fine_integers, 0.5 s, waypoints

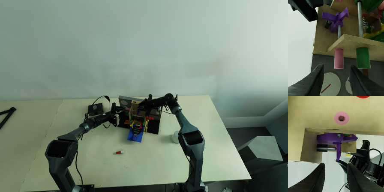R 459 -41 236, 20 80 -56, -98 21 -5, 32. L 462 80 196, 58 -77 -27, -35 7 -94, 38. Camera -54 -41 936, 66 -3 -75, -3 -100 1
45859,-4063,23645,-14413,17389,7092,3166,46170,8013,19555,-9883,21085,-17248,3846

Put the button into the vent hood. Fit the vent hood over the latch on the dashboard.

41677,-2568,23537,-19557,13327,3943,3342,52703,15506,17991,-17195,17095,-16429,3903
